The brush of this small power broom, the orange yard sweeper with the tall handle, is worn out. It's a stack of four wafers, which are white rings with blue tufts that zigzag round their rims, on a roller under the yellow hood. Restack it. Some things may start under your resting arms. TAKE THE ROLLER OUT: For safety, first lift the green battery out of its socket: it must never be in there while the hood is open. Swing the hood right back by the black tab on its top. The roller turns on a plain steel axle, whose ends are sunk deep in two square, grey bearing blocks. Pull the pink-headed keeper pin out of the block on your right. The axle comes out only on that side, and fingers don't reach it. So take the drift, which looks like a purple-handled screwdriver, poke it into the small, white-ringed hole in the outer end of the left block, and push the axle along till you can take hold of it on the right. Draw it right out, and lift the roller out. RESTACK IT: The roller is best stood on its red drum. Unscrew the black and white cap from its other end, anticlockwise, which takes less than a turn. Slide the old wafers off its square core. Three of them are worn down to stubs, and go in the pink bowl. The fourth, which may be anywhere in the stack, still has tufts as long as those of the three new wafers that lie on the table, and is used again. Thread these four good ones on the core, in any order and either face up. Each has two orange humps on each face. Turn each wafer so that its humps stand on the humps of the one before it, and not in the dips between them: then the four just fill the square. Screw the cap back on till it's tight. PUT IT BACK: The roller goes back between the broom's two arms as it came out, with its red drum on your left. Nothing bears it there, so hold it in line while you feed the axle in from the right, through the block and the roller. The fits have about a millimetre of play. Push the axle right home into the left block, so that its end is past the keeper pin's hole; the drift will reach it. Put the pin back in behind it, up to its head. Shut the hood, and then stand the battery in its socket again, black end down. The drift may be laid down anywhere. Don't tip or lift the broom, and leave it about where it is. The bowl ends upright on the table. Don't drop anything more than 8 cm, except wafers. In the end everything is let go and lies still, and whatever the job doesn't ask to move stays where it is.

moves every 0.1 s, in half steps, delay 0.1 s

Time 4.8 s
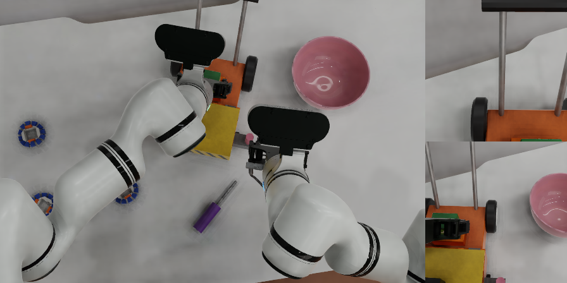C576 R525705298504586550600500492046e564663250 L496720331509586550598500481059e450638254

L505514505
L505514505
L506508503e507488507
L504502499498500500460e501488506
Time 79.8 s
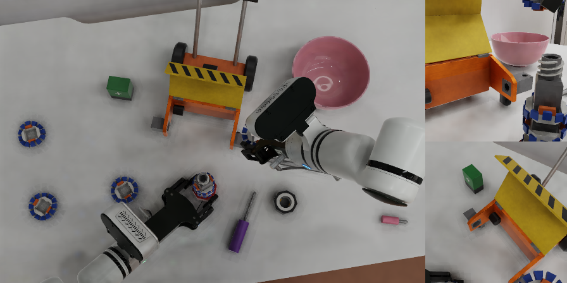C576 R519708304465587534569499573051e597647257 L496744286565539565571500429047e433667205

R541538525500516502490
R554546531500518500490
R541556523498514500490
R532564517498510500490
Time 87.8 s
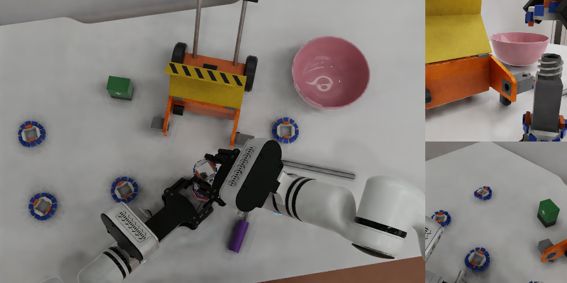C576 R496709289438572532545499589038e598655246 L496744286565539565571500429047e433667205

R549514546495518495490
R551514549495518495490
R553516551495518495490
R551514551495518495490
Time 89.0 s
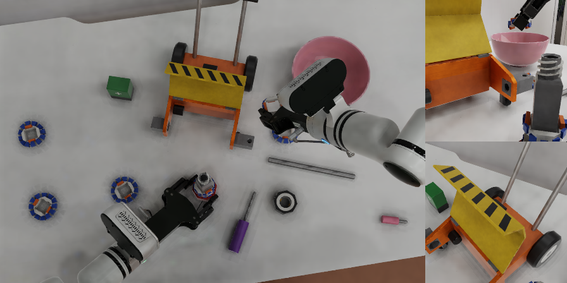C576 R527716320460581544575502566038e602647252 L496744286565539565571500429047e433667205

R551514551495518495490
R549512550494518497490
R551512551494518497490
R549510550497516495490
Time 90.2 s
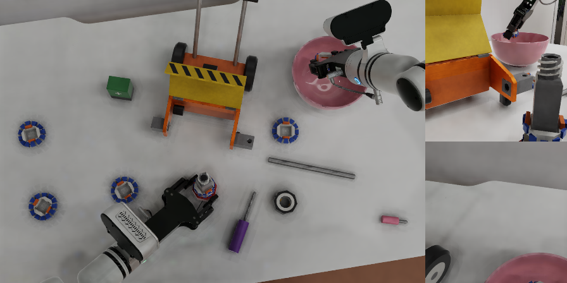C576 R552728346480586546591500541038e594644262 L496744286565539565571500429046e433667205

R496526497
R497528495
R496522497
R495518495
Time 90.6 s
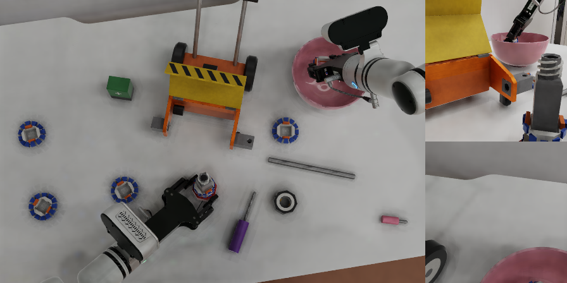C576 R552733346480586546591500541038e592646262 L496744286565539565571500429046e433667205

R495516495
R496516497
R498516498
R496514497
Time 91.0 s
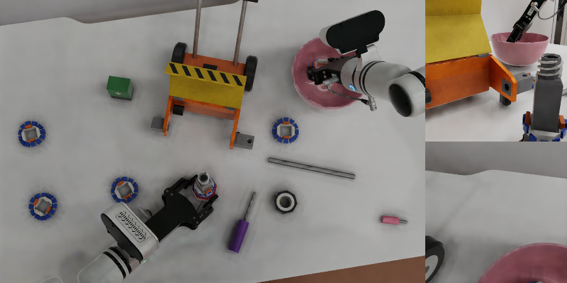C576 R552736346480586546591500541038e591647262 L496744286565539565571500429046e433667205

R497510495498500500514
R495504495500500500511
R495502495500500500509
R497504495
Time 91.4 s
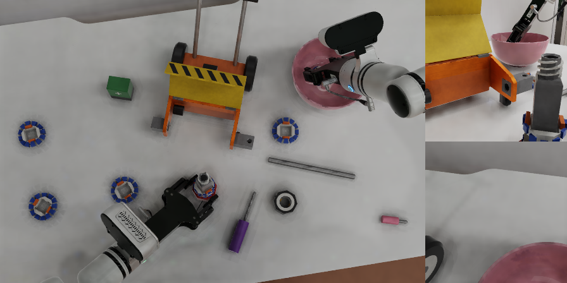C576 R552736346480586547591500540047e590647262 L496744286565539565571500429046e433667205

R499504496
R499504496
R499504496
hold
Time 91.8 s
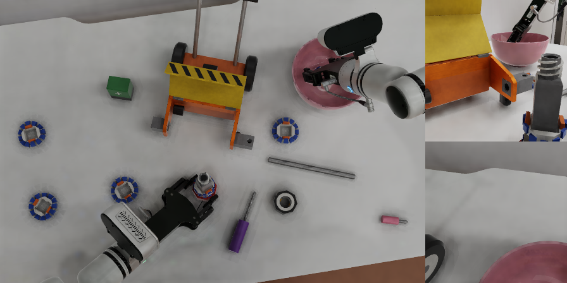C576 R551737346480586546591500540048e590647262 L496744286565539565571500429046e433667205

hold
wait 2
R500458500
R500416500
R501420496504496499500
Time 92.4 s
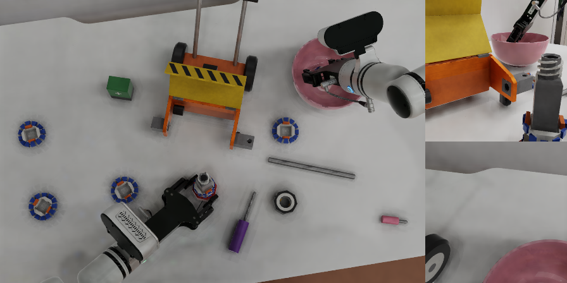C576 R551732345479587545592501540048e592646261 L496744286565539565571500429046e433667205

R499452482502494500500
R491482456502488502500
R483490441504486503500
R488500447504488503500
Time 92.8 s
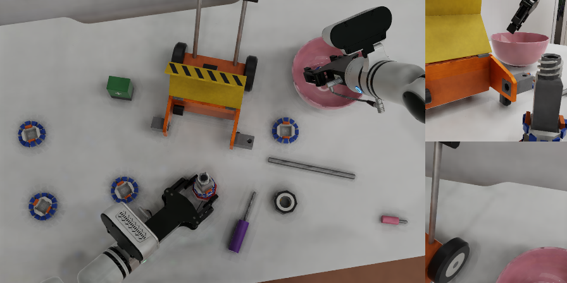C576 R548723339475585546589501546048e600644258 L496744286565539565571500429046e433667205

R486498451504486503500
R481498442506484503500
R476498435506482503500
R489500458504490503500
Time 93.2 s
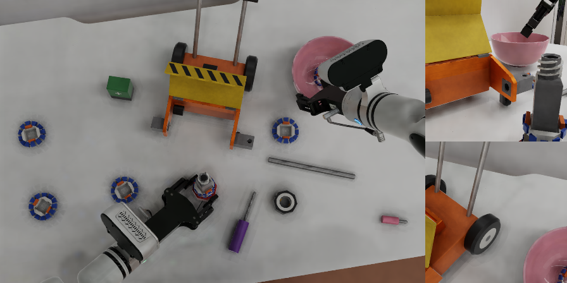C576 R544723326468583545583501556048e606646250 L496744286565539565571500429046e433667205

R484498459504490503500
R476498448506484503500
R470500436505482505500
R482500459504490503500
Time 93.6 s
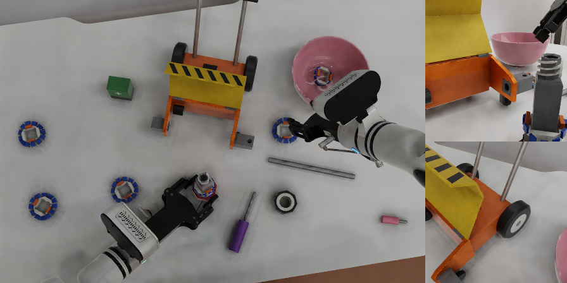C576 R539723315462581544577502564048e609647243 L496744286565539565571500429046e433667205

R475500464504488503500
R461498455505484505500
R452500444505482505500
R467500464504488503500
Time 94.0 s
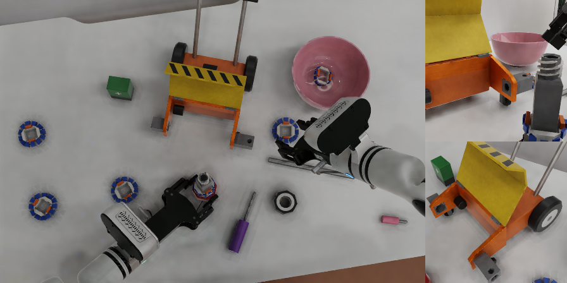C576 R533723306456579542570502571048e610649238 L496744286565539565571500429046e433667205

R462500470504488503500
R449500465505484505500
R438502456503482505500
R462502474504488503500
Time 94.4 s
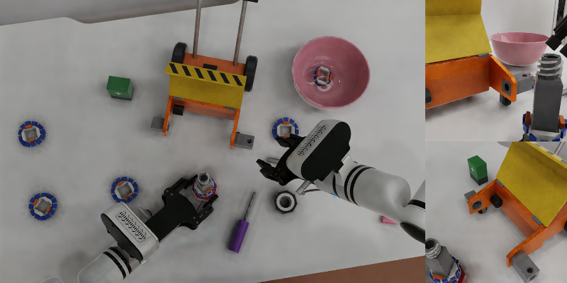C576 R524723298450577539563501578048e609651235 L496744286565539565571500429046e433667205

R459508475504488503500
R450516470503486505500
R439518462503484505500
R461512480504490503500
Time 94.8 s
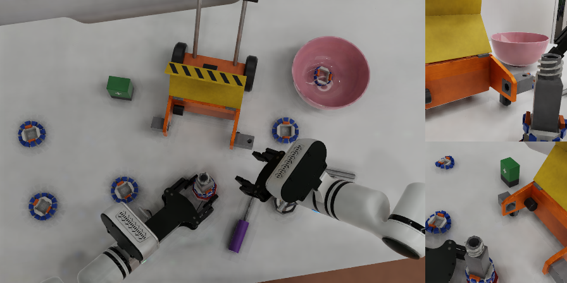C576 R514726291444575535554501584048e606655234 L496744286565539565571500429046e433667205

R459514479504488503500
R455520477506486503500
R453518474503488505500
R470512487502494502500
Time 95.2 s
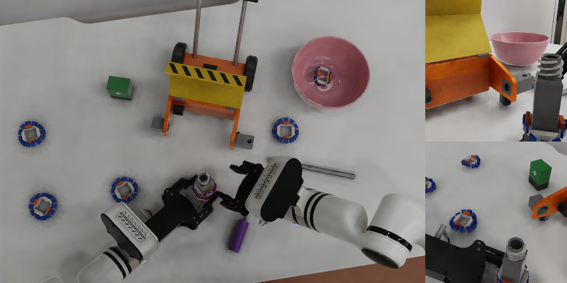C576 R505729286439573532547500588048e601658234 L496744286565539565571500429046e433667205

R474510496502496500500
R474512500504496501500
R478510500
R483506505
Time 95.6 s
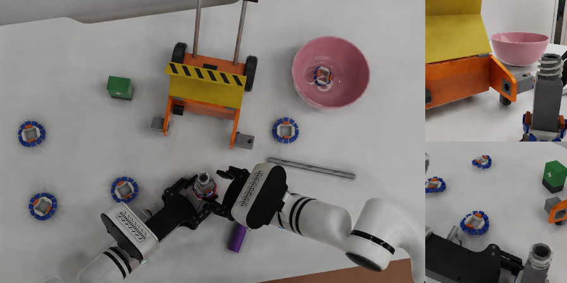C576 R500732284438572531545499590048e598660235 L496744286565539565571500429046e433667205

R485504508e489502517
R486504510
R489506508
R489506506500498500500
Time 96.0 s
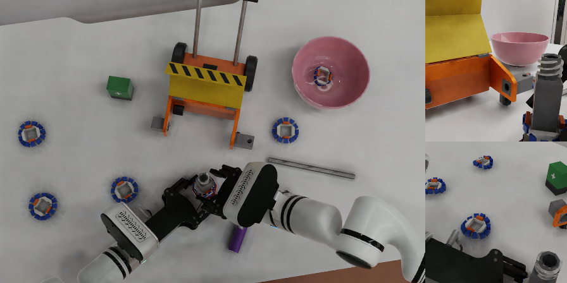C576 R497733285438572531544499590048e595661237 L496744286565539565571500429046e433667205

R487504506
R489502506
R493500503500500502460
R498500502500500502460
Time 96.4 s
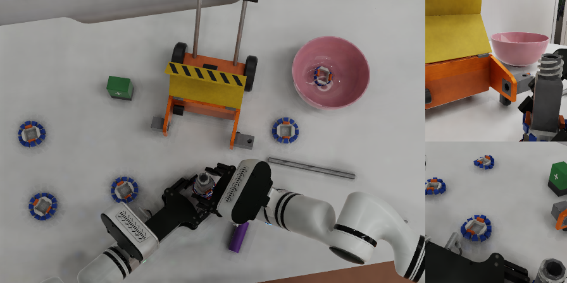C576 R495734286438572531544499590043e594661238 L496744286565539565571500429046e433667205

R500500502502500500463
R500500502502500500463
R500498502500500500463
hold
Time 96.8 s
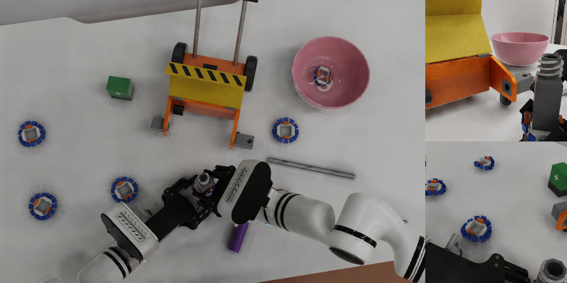C576 R495734286437572531544499590038e593661238 L496744286565539565571500429046e433667205

hold
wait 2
R502482502
R502464502
R498444502
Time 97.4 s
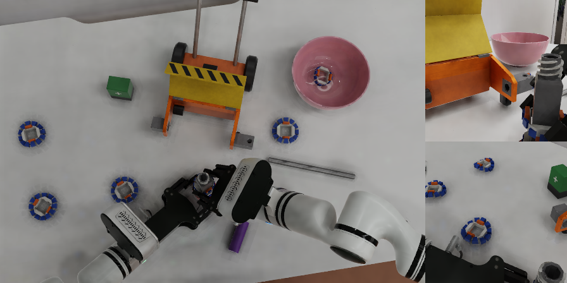C576 R495732286438572531544500590038e594661239 L496744286565539565571500429046e433667205

R498432500
R500428500
R500428500
R502438500
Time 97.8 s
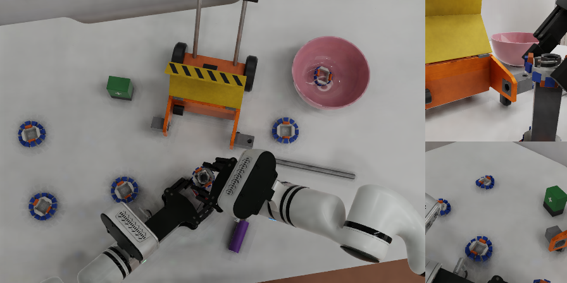C576 R495718287437572531544499590038e596659241 L496744286565539565571500429046e433667205

R502448502
R513472510500506498490
R520488517500510500490
R538504530498516500490
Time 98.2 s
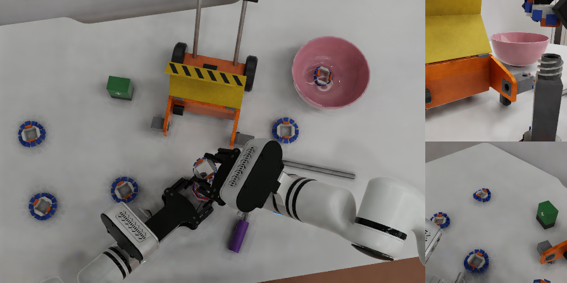C576 R496709289438571533546499589038e597657243 L496744286565539565571500429046e433667205

R550512544500522500490
R555516549500526500490
R536512530498518500490
R533510532500516500490
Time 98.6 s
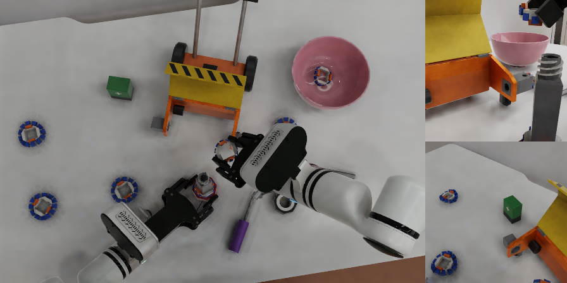C576 R505710297444571542558499581038e600657239 L496744286565539565571500429046e433667205

R544512541500522500490
R555516549498526500490
R532510529498516500490e503500494
R532510529500516500490
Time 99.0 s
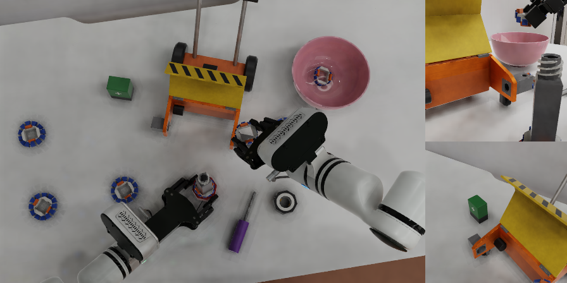C576 R514712305450571549570499572038e600658236 L496744286565539565571500429046e433667205

R544512541500520500490
R555516549500526500490
R532510529500516502490
R530510527498516502490
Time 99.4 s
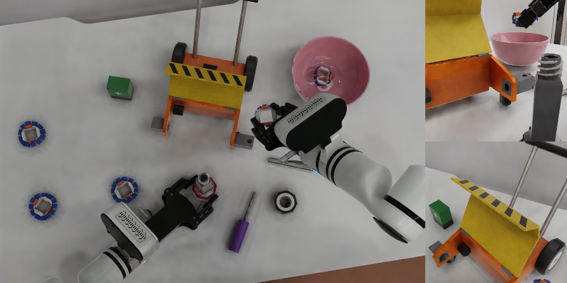C576 R522714314457571556579499561038e599659235 L496744286565539565571500429046e433667205

R544512541498522500490
R553516549500526500490
R532510529500516500490
R532510529500516500490
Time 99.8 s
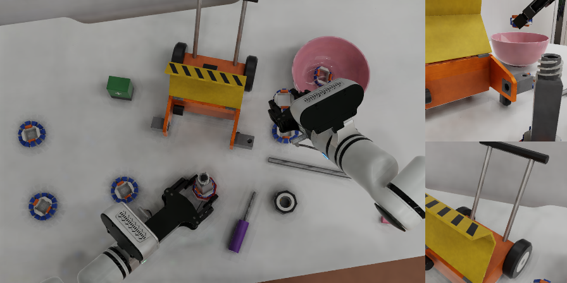C576 R531716322466571562587499549038e598660234 L496744286565539565571500429046e433667205

R542512541500522502490
R551514549500524500490
R530510529500514500490
R528510529500516502490
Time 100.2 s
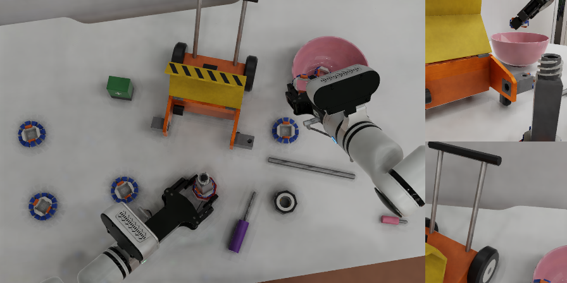C576 R540718330475571566593499536038e595662235 L496744286565539565571500429046e433667205

R540512541500522502490
R551512549500524500490
R529508531500514500490
R527510531500516500490
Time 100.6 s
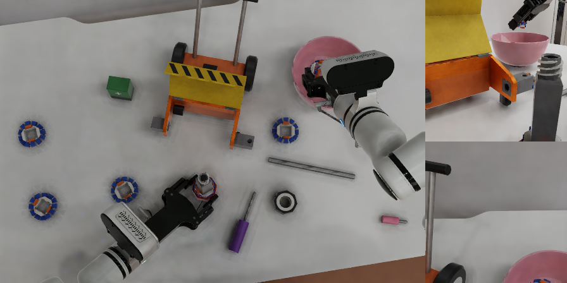C576 R548720338484570569597499523038e591663237 L496744286565539565571500429046e433667205

R538514541500522502490
R535512536500518500490
R521522524500510500490
R512532516500508502490
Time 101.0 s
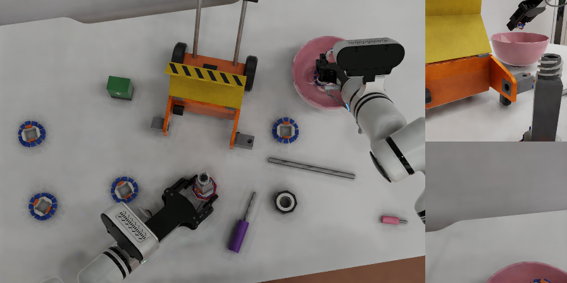C576 R555722345493570571599499511038e588663240 L496744286565539565571500429046e433667205

R509526508498506502490
R500522502e499498508
R496524501
R502528498
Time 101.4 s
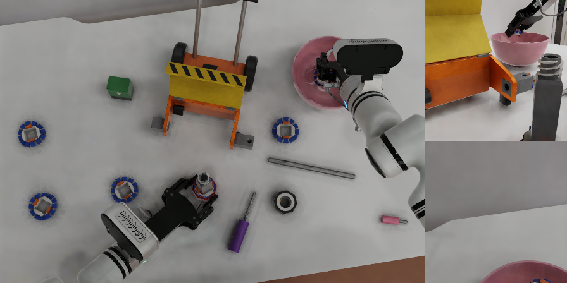C576 R557728347494570571600501507038e586663241 L496744286565539565571500429046e433667205

R498520498
R494518497
R494516499
R496516497
